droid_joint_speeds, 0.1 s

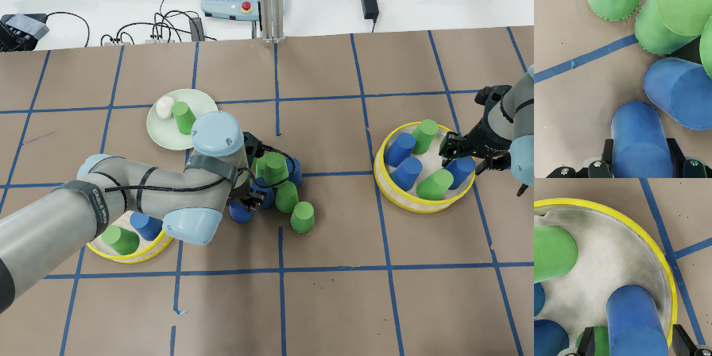R joints 70 -78 115 -128 -89 0, 516 -416 95, 0 0 -100, -34 -94 0, 68. L joints -107 -108 -114 -48 91 3, 458 91 63, 0 0 -100, -34 -94 0, 47. Camera 188 -5 813, 40 4 -91, -2 -100 -5

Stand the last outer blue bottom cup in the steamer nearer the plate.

[0.00, -0.07, -0.04, 0.11, 0.00, 0.00, 0.24, 0.01, 0.06, 0.02, -0.08, 0.00, 0.01, 0.91]
